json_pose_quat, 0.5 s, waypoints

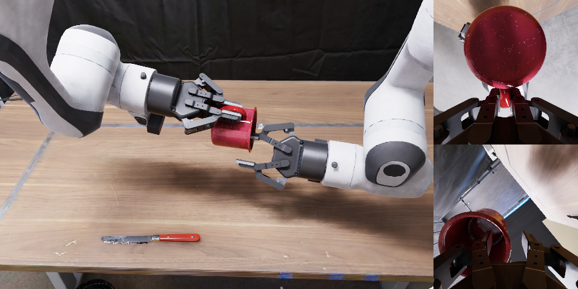R 467 -51 167, 25 97 -1, -62 15 -77, 43. L 475 -19 255, -13 -97 -19, 91 -19 37, 12. Camera -89 -8 651, 76 2 -65, 2 -100 -1
{"right": {"position": [0.467, -0.051, 0.167], "rotation": [0.687, -0.632, 0.325, 0.155], "gripper": 0.043}, "left": {"position": [0.475, -0.019, 0.255], "rotation": [0.503, 0.666, 0.390, -0.390], "gripper": 0.012}}

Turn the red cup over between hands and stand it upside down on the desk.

{"right": {"position": [0.445, -0.132, 0.168], "rotation": [0.689, -0.631, 0.320, 0.156], "gripper": 0.042}, "left": {"position": [0.474, -0.015, 0.243], "rotation": [0.493, 0.710, 0.376, -0.334], "gripper": 0.000}}
